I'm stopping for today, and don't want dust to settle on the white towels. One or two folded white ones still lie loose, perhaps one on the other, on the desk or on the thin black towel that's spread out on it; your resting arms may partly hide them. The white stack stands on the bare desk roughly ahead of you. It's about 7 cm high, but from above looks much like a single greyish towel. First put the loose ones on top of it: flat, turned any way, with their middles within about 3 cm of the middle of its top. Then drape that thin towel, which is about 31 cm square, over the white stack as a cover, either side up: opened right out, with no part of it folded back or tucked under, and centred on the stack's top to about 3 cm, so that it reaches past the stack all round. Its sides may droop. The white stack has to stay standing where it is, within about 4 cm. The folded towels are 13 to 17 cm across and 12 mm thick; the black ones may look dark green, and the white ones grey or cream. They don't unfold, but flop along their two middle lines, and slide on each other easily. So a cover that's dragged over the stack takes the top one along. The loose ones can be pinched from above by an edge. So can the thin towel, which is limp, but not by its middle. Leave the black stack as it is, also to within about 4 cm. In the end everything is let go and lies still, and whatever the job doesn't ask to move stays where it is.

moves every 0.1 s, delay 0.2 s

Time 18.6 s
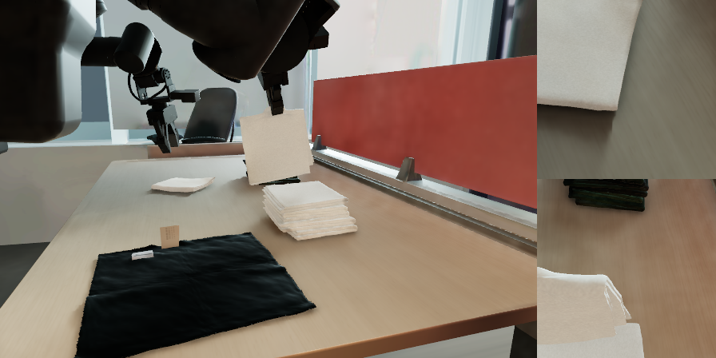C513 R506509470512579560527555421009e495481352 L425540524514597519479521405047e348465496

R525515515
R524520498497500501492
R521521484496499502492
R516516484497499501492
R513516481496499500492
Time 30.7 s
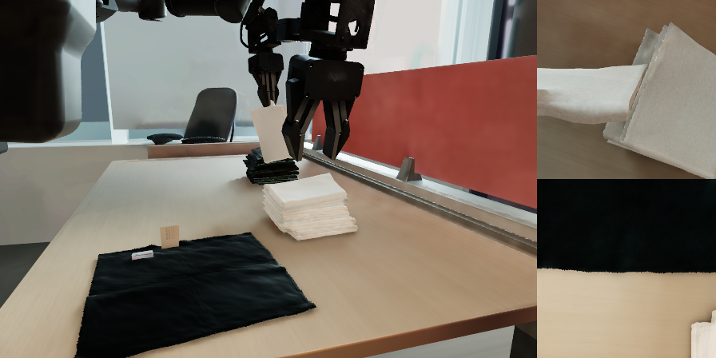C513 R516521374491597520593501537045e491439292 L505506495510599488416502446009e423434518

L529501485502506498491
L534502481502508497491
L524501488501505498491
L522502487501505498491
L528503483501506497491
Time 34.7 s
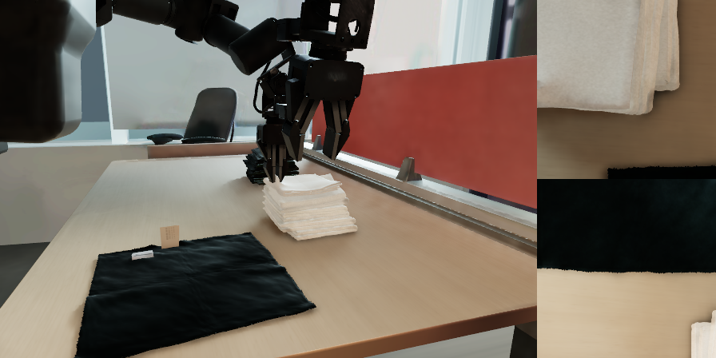C513 R516521374491597520593501537045e491439292 L505549456500600493404498471009e451451502

hold
L501499500500500500517
L501498500500500500517
L500494500500500500524
L500490500500500500515
L500482500500500500518
L501476500500500500512
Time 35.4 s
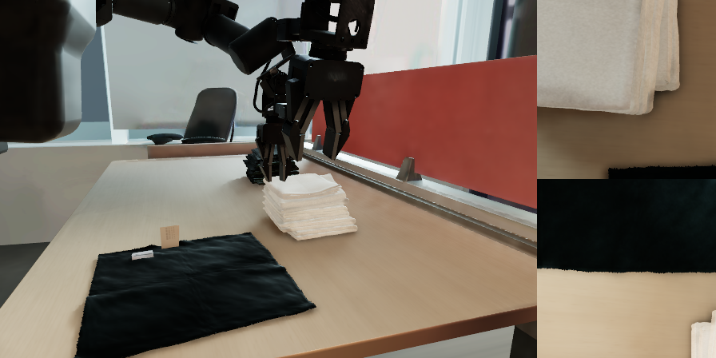C513 R516521374491597520593501537045e491439292 L505547456500600493404498471033e451450502

L502483499500500500508
L502493500
hold
hold
hold
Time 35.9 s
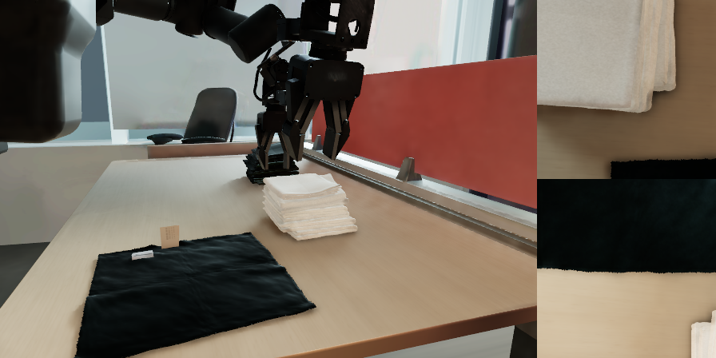C513 R516521374491597520593501537045e491439292 L505542456500600493404498471046e451448503

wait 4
R500506499 L495500493499500498500
R500513498 L491501487498499497500
R499525496500501500500 L484504478497499496500
R498532496 L480506472496499495500
R496529496500501501500 L481505474496499496500
R497530496 L484511475496499496500
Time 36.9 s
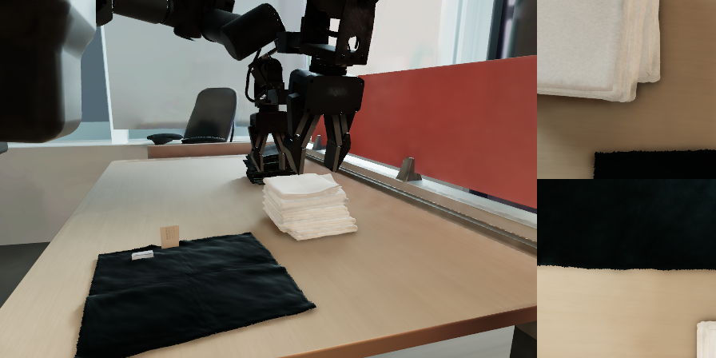C513 R516529373492597521593500536045e491442292 L500542449506599490405503470046e449451504

R498535495500502500500 L486517474496499495500
R496536494 L483520474496499496500
R496521496 L489512484498500498500
R498517498 L494510489498500499500
R500518499 L498511491
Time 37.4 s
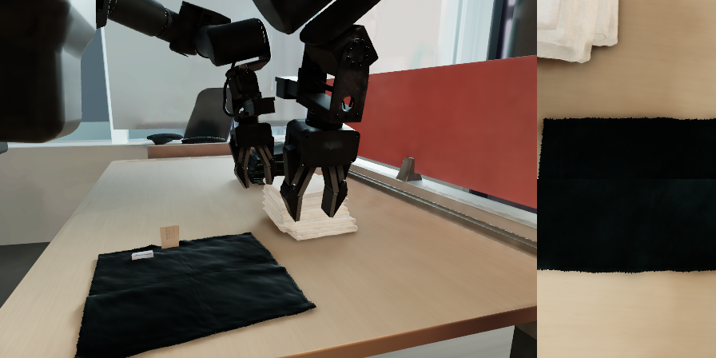C513 R515543371492597521594501534045e491448293 L494549438513598485406508468046e447461504

R498520497e499513501 L496512492499500498500e501506497
R498516497e498512500 L497510493e501504498
R497513498500501500500 L497508495499500499500
R499510499 L499506495
R500508499 L499505498
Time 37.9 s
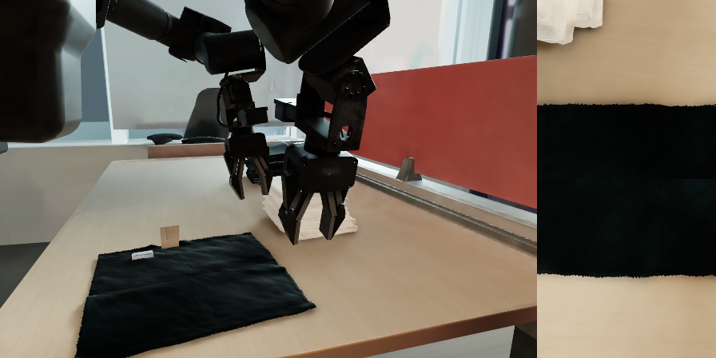C513 R515551370492597521594500534045e491452293 L493553434517597483406510467046e447464502

R500508500 L500504499
R499509499 L500504499
R499509499 L500503499
R499507499 L499503499
R499504500
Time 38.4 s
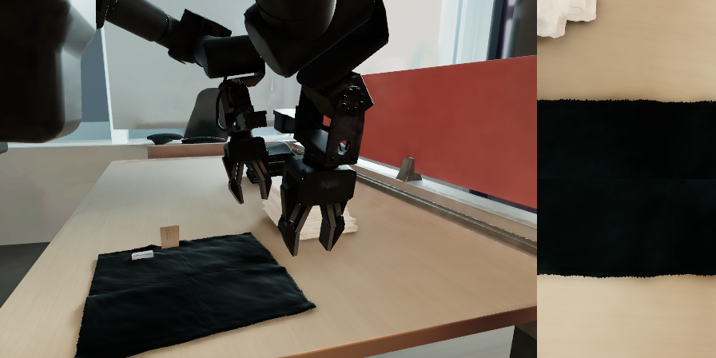C513 R515555369492597521594500534045e491454294 L493555433517597482406510467046e447465502

hold
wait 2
R500508502 L501508499
R500515503 L501515497500499499500
R498527504 L499527496
R498534504 L499534494
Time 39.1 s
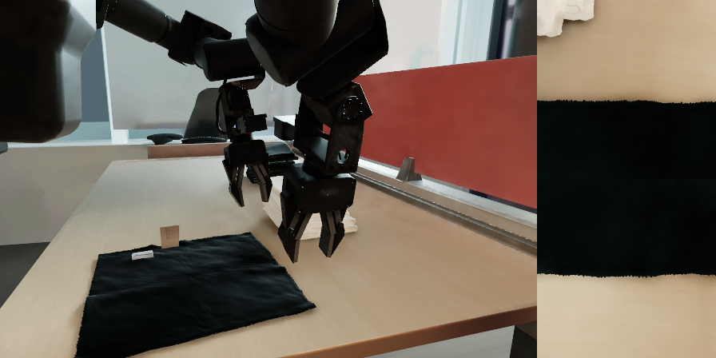C513 R515558370493597521594500534045e492456295 L493558432518597482406511467046e447467501

R496525502 L498525497
R497519500 L498519498
R500520501 L500520499
R499518500 L497518499
R499512499 L497512500
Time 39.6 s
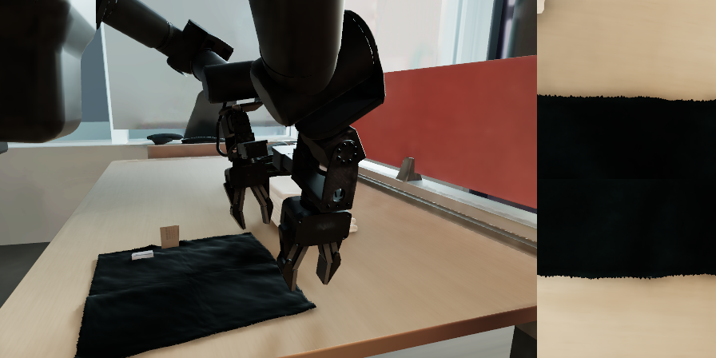C513 R515570372493597521594500534045e494461300 L494570431518597482407512466046e448473498

R500505500500500500460 L500505500500500500460
R500502500500500500460 L499502500500500501460
R499500500500500500466 L499501501500499500465
R499500500500500500485 L497502501500500501483
R499500499500500500492 L496502500500500501491
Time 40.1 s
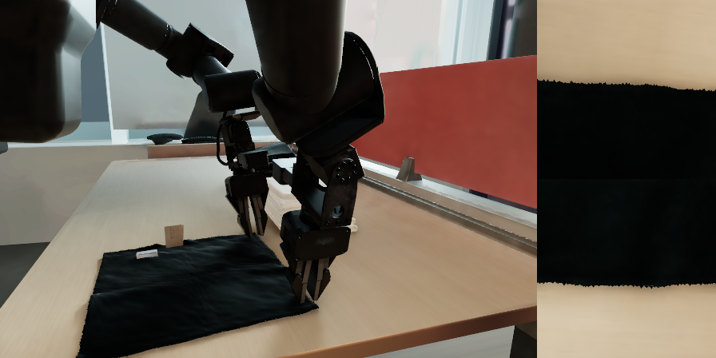C513 R515573372493597521594500534009e494463301 L494572431519597482407512466009e448474496

R499500499500500500492 L498502501500500501492
R500500499500500500492 L498501501500500501492
R499495499 L497496500
R498490499 L496490500500500502492
R496478498499500501492 L497478499499500503492
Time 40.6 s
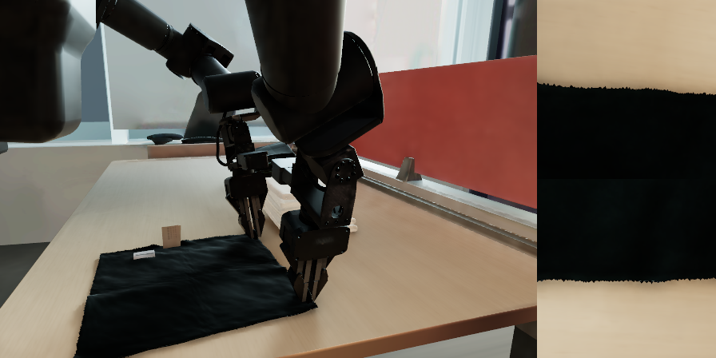C513 R514572372492597522594500534009e493462300 L493573430517597482406510466009e448474497

R496469496499501502492 L498468498498500504492
R497465497 L498464499498500504492
R497465497500500501492 L498463499498499503492
R498473498 L499472499499499502492
R501481498e495497492 L501480499e504487503
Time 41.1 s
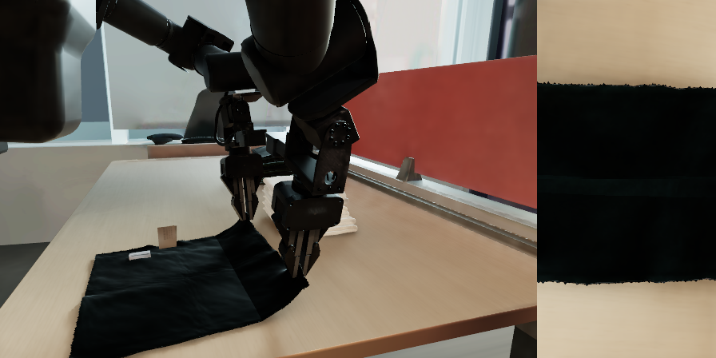C513 R510559370489597521594504534009e492457296 L488559429509597479406501466009e449469499

R501490499e496501496 L502490500e503490501
R501497500 L504495501
L503498501
L502498500
L502499500
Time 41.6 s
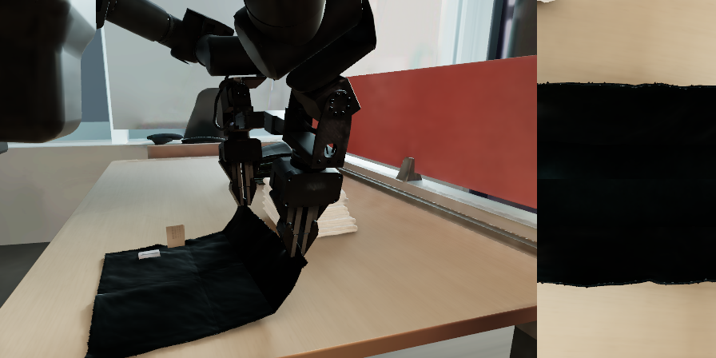C513 R510554370489597521594503534009e491455293 L488555429508597479406500466009e449465500

L502499500
L502499500
L502499500
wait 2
R498493501499500501492 L499492502499500502492
R495485502 L496485503
R491468506500501501492 L492469506499501503492
R487456507500501502492 L488458507498501505492
R487447510499500502492 L488448511498501505492
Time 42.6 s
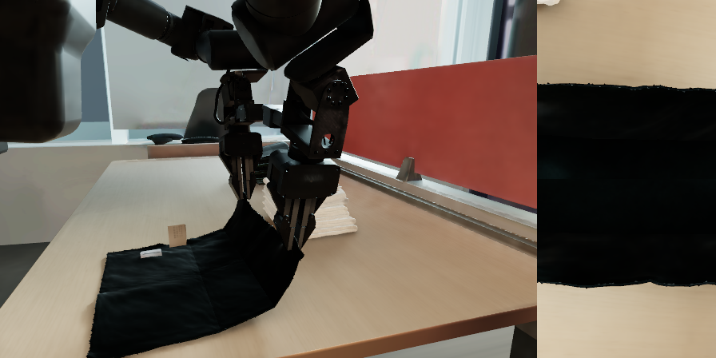C513 R507548371487597519594506533009e491452293 L486548430504597478406496466009e448460503

R486443513499500502492 L487444513498501506492
R487444520500501502492 L488444520499501504492e485455517
R488446525500501502492e513490517 L489447526500501502492e477453519
R489450534500500502492 L490452535
R489454540500500502492 L490455540501501499492
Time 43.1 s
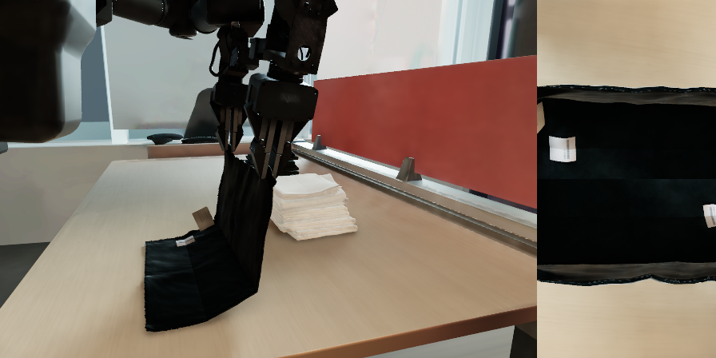C513 R499522378481597517594513531009e494445298 L479522437495596474406486469009e440445510

R492461546500500501492 L492462546501501497492
R494465550500501500492 L494467549501500496492
R496475545e517489549 L496477545502500496492e450489514
R499483539e511484539 L499484539502500496492e459495509
R504485535501501498492 L500487535501500497492
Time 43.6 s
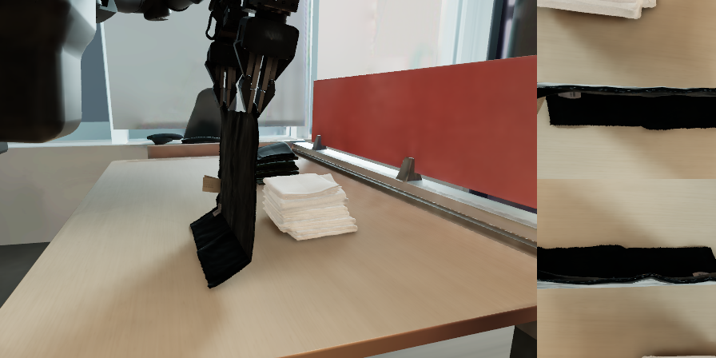C513 R493504399477596516594517530009e504443318 L476504459498597476405491470009e419434519

R502491523 L500492523
R506492522501501498492e502483519 L506493522501500498492
R512491527501501497492e501475522 L512492527501501497492
R516488532501501496492 L515491532501500496492
R521491527501500495492 L520492527500500496492
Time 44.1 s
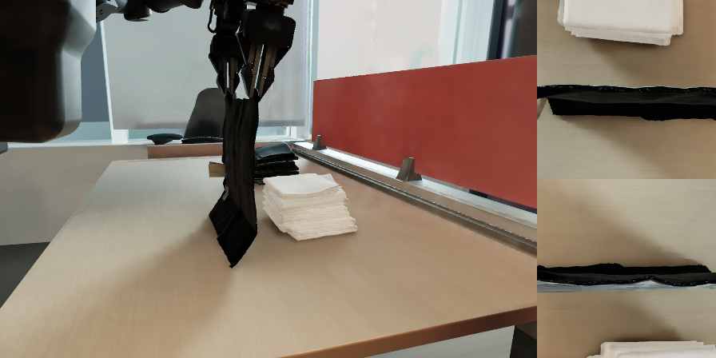C513 R496499413481596518595514528009e507436332 L478498474503597478404496472009e407434522

R526493523501500495492 L526493523501499496492
R523494517501500496492e496476511 L523495518
R526497514501500495492e496476507 L526498513501500498492
R534498511501500494492 L531501511500501497492
R527499508501500495492 L525501508
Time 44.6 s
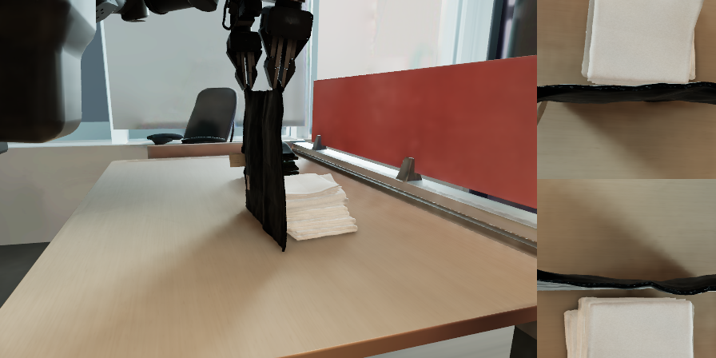C513 R509495425489597520596505528009e506427340 L492495485509597479404503472009e408434521

R526502508502500495492 L525503508501500498492
R531505509502500494492 L531506509501499498492
R524505507501500496492 L524506507501500498492
R524508507501500496492 L524509507500500498492
R530511509502500494492 L529512509501500497492
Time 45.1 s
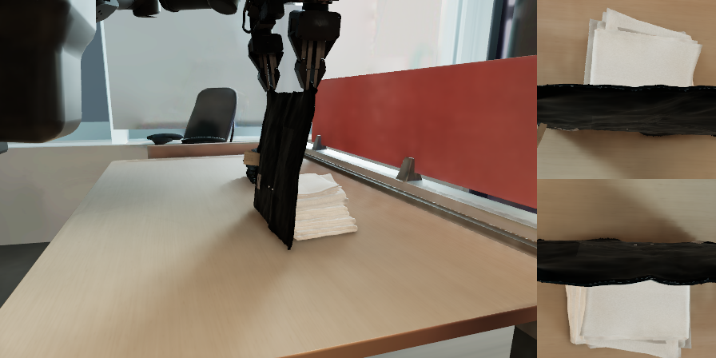C513 R521496428496597523596497528009e506425343 L504496489513597480404507472009e416432520

R523510506501500495492 L523511507e518496494
R521514506501500495492 L521514506500500499492e518498494
R526518508502500494492 L526518509501500498492
R520517506501500496492 L520517506
R519519505501500496492 L517520505501500499492
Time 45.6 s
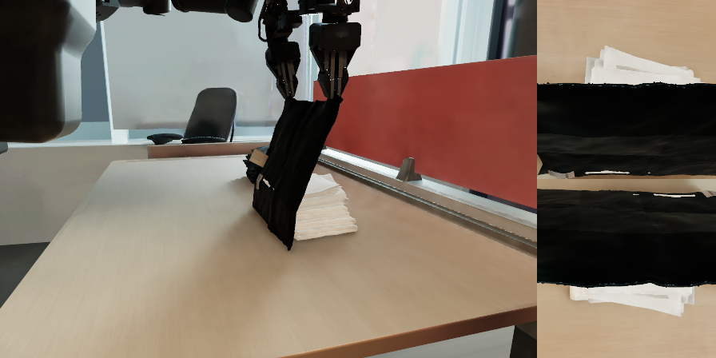C513 R535502432507596526595486528009e506428346 L517502493518597482405513472009e425432517

R523523507502500494492 L522524507501499497492
R517521505501500496492 L517521505
R515523505501500497492 L515523505500500499492
R519526506501500496492 L518527506
R514524504 L513525504500500499492
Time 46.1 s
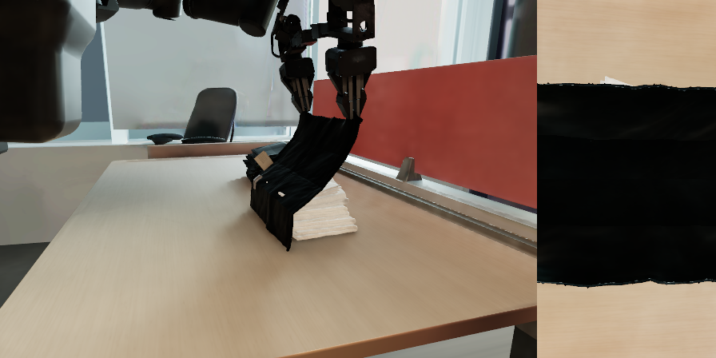C513 R544511435514595528594478527009e507435349 L527511496522596483406517472009e433435514

R513525504500500498492e500521506 L513526504
R517528505501500496492e499525507 L516529505501500499492
R511527503 L512526504
R512525504501500498492 L512526505500500499492
R517528505501500497492 L516530506
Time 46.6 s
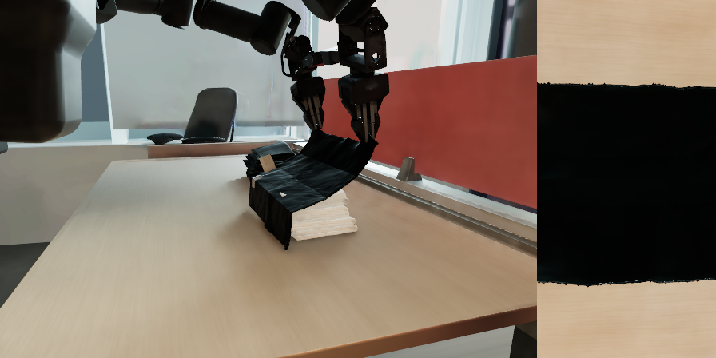C513 R552524437519594529592473527009e506444353 L534524498524596484406519472009e441442510

R512526503 L511527504501500499492
R512526503501500497492 L511527503
R515526504501500495492 L513527504501500498492
R511527502501500496492 L511527503
R509521502501500497492e495522505 L507523504500500499492
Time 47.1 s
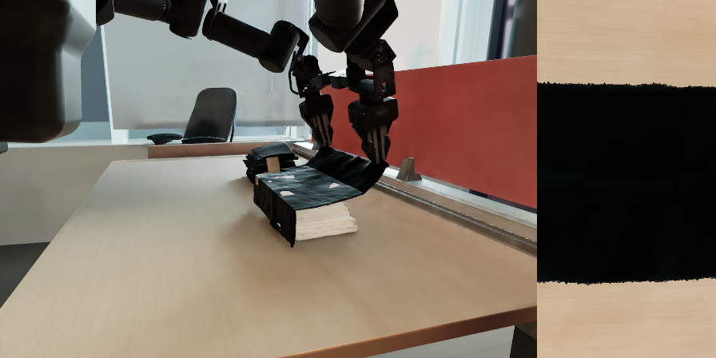C513 R560537440525592531590467526009e505453357 L543537500528595485407523472009e448450505

R508518502501500497492e495520504 L507519503500500498492
R504516502501500498492 L504517504
R505512501501500497492 L503514502501499499492
R505509501 L503511502
R503508500 L501509501
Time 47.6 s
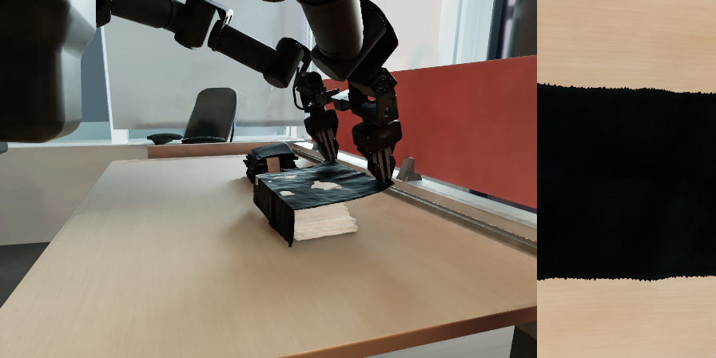C513 R563544441529590532589462526009e503460360 L546544501530594485407525472009e452455501

R503507500500500498492 L501508502
R503507500 L501508502501501499492
R503508501500499498492 L501509502
R503507500501499498492e497510500 L501509501
R502505499e498508498 L500506501
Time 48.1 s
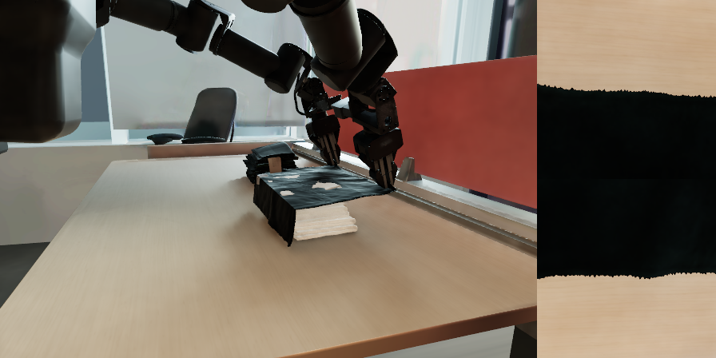C513 R564548442531589533588460526009e502462361 L547547502532594486408527473009e453458499

R500503499 L499503501
L499502501
L498502501
L498502501
L498502501
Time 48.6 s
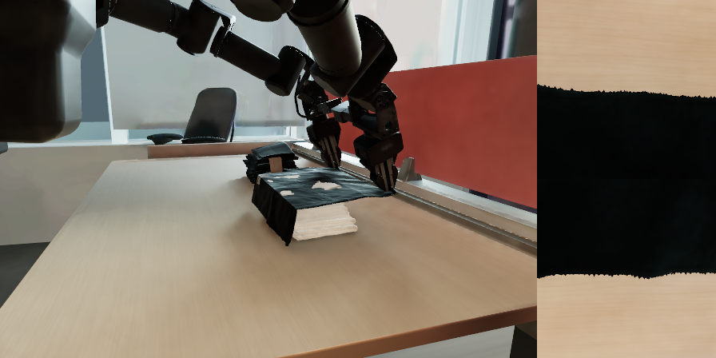C513 R565549442532589534587459526009e501464361 L548548501532594486408527473009e454459498

L499501501
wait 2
R501500499500500499507 L499500501500499500507
hold
R500499499499501500514 L500498500500500499514
R501497498499501500509 L501496500500500499509
R500487501500500500514 L501487500500500500513
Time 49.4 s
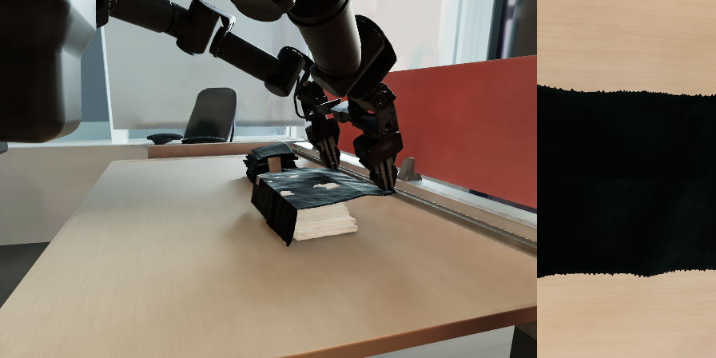C513 R565549441533589533587458526012e501464360 L547549502531594486408527473012e453458498

R498479504501499500508 L502479497499500500507
R498468503501499500507 L501468498499500499506
R497461501 L499462498
R493457494501499500506e509483475 L492458502500501499506
R489458486501499500505e509484467 L484459506500501499505
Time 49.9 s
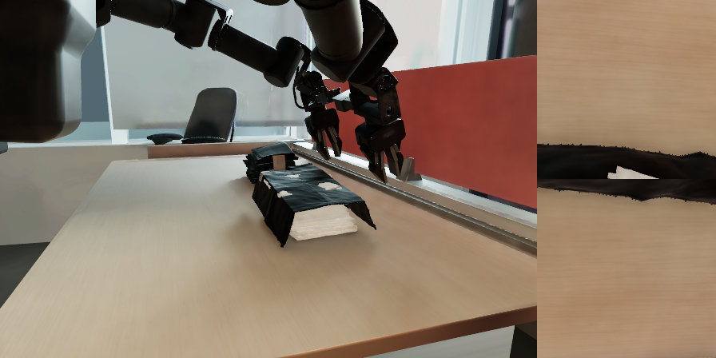C513 R565538440533589532587459526026e504459355 L546538503531594487408527472026e449453503

R484464479502499500510 L476463512500501499510
R481466476502499500508 L472467513499501500508
R485475481501499500508 L477476509499500500508
R489481489 L486483505
R493490496 L494491500
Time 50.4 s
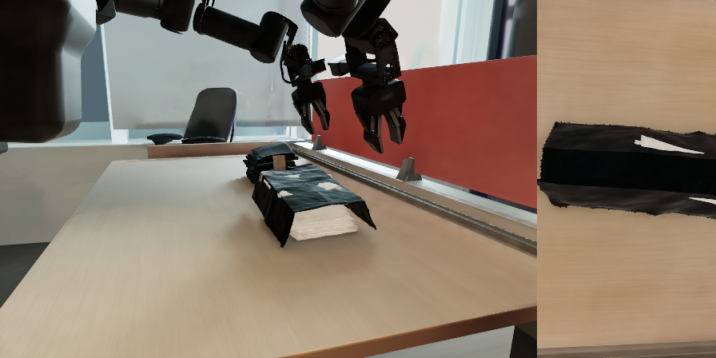C513 R559522428533589532587459525038e507451341 L535522510532594486408527472038e438443512

R497495501 L498496499
R498498503 L500499497
R498498503 L500499497
R498498503 L500499497
R498498503 L501499497
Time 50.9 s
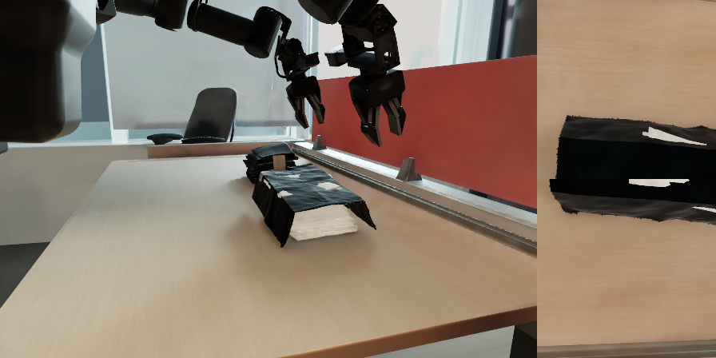C513 R558520427533589533587459526040e507450337 L533520510532594486408527472040e434441514

R498499503 L501499498
R498499502
R499500502
R500500501
hold
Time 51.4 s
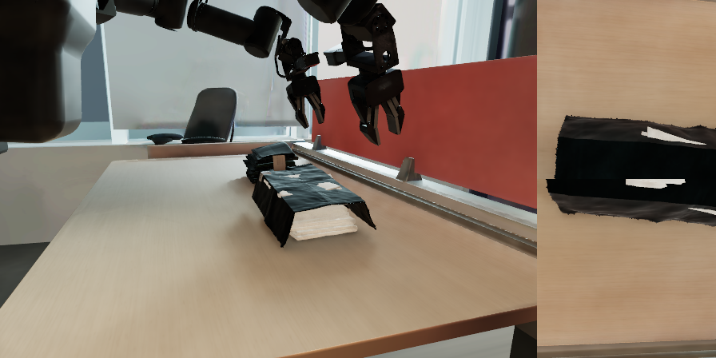C513 R557520427532589533587458526040e507449337 L533520510532594486408527472040e434441514

hold
hold
hold
hold
hold
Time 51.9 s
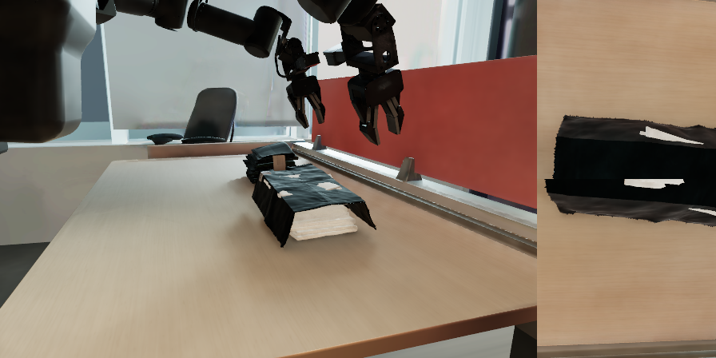C513 R558520427532589533587458526040e507449337 L533520509532594486408527472040e434441514

hold
hold
hold
hold
hold
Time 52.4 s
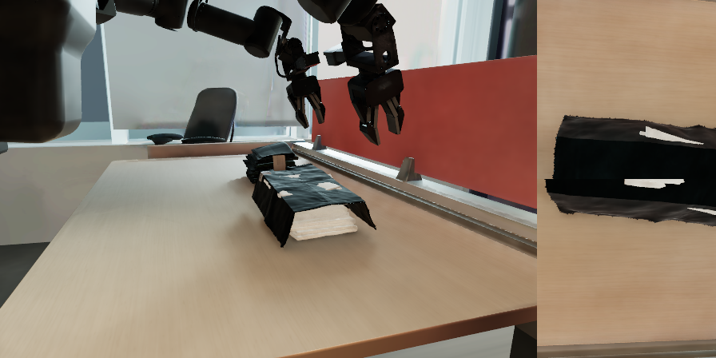C513 R558520427532589533587458526040e507449337 L533520509532594486408527472040e434441514

hold
hold
hold
hold
hold
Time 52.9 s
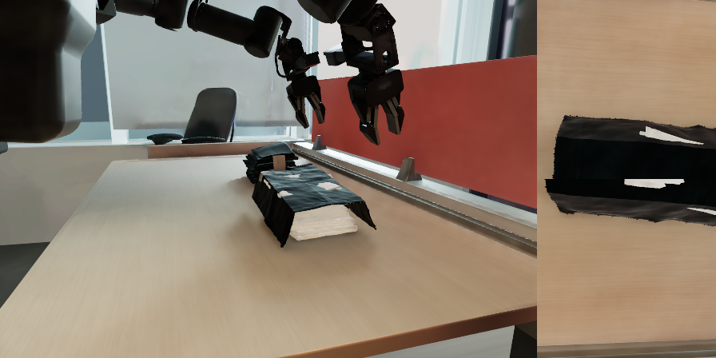C513 R558520427532589533587458526040e507449337 L533520509532594486408527472040e434441514

done
